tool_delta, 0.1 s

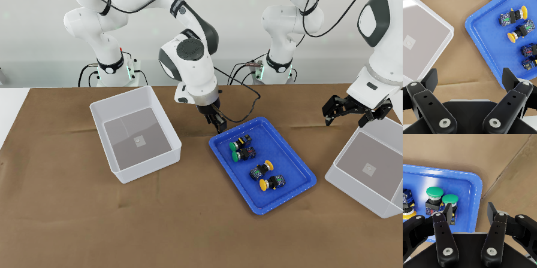R 63 751 556, 24 97 3, -55 11 83, 56. L 402 586 444, 1 100 5, -100 0 6, 87. Camera 874, 2 82 57, 100 -2 0

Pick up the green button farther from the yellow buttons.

R489488506502497504501
